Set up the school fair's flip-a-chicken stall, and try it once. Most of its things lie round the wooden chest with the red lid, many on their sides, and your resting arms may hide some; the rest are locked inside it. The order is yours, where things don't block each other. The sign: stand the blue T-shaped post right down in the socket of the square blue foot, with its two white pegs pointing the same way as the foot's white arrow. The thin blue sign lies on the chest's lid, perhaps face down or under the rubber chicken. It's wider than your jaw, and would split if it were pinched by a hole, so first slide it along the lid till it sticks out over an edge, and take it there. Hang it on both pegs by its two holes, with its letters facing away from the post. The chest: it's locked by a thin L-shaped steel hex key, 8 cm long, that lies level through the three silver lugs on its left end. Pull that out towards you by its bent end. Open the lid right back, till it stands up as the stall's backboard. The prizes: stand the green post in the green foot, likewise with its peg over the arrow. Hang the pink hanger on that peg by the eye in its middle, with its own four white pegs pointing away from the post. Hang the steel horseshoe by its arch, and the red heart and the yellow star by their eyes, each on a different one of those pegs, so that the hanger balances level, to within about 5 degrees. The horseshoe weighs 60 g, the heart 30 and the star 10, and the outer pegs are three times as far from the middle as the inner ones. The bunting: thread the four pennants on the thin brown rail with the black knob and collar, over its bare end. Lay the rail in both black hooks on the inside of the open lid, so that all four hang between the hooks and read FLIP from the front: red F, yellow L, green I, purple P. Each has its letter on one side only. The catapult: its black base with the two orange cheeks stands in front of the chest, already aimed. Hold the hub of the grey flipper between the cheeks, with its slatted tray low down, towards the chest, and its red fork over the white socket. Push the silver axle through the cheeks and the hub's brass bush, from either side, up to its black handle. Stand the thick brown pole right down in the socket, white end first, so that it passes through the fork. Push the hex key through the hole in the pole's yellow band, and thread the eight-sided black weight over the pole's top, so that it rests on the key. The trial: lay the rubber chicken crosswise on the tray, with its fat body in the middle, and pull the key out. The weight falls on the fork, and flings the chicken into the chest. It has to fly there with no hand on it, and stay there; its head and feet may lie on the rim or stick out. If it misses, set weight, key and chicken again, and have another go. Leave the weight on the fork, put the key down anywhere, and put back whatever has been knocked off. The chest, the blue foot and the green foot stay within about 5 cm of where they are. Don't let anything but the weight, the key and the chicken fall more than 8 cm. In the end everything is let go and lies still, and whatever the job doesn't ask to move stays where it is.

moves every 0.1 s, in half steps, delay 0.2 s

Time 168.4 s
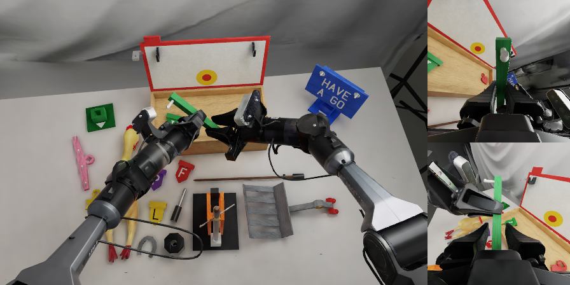C565 R499669341411536529536517592031 L493664346554529579553416494016

hold
R521492494
R539484487
R562470485504504496500
R573460486506508495500
R559470489507508493500
R561470489507512493500
R565466488509514491500
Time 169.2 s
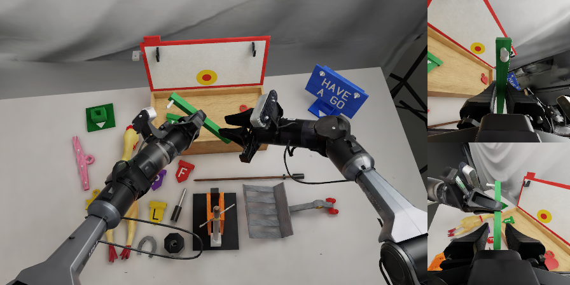C565 R509662338413536532539514591031 L493664346554529579553416494016

R575462488509518489500
R579460489511522487500 L487500511504496502490
R583464487511526487500 L476500524509494507490
R584466485511526487500 L467500533511492511490
R584468483511526487500 L454502544515488515490
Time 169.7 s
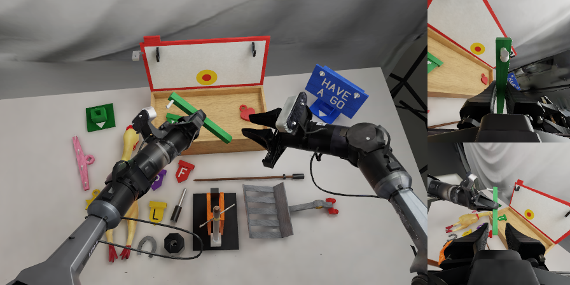C565 R522653333418538542548505588031 L492664347553528580554416493016

R584470479511528487500 L445500551517486517490
R584472477511528487500 L439498557518484520490
R582474477513528487500 L433500558518484524490
R580478477513528487500 L427502560518482526490
R570482480511526489500 L431502552516484523490
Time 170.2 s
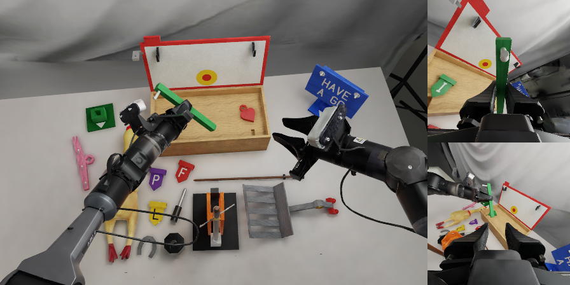C565 R537645325428540557560493580031 L482665356543525587565425489016

R555488487509522493500 L429506550514484525490
R547492492506518495500 L425506550514482525490
R539494495505516494500 L430506544512484525490
R530498503502512496500 L426508542512482525490
R521500508502510496500 L422508541510482527490
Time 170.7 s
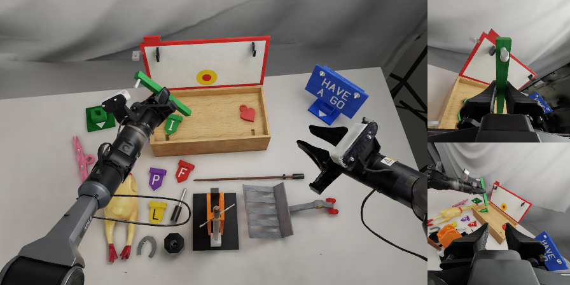C565 R546642320437539567567485573031 L467667365530523593578439490016

R517502510500508498500 L426508540508482525490
R515502509500508498500 L424508538508482527490
R513502511500508498500 L421512535506482527490
R513502511500508498500 L425512532504484526490
R513500511500506498500 L421514529504484526490
